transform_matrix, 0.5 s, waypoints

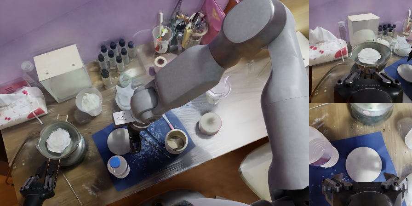R 371 29 23, 3 30 -95, 99 -12 0, 102. L 359 283 146, 79 -32 -52, -38 -93 0, 20. Camera 106 29 999, 34 -14 -93, -39 -92 0
right matrix: 0.110 0.993 0.034 0.371 0.948 -0.115 0.297 0.029 0.299 0.000 -0.954 0.023; gripper: 0.102
left matrix: 0.485 -0.377 0.789 0.359 -0.200 -0.926 -0.319 0.283 0.851 -0.003 -0.525 0.146; gripper: 0.020

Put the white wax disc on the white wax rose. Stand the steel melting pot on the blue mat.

right matrix: 0.110 0.993 0.037 0.373 0.948 -0.116 0.296 0.030 0.298 0.003 -0.954 0.002
left matrix: 0.484 -0.377 0.790 0.359 -0.201 -0.926 -0.319 0.283 0.852 -0.005 -0.524 0.146
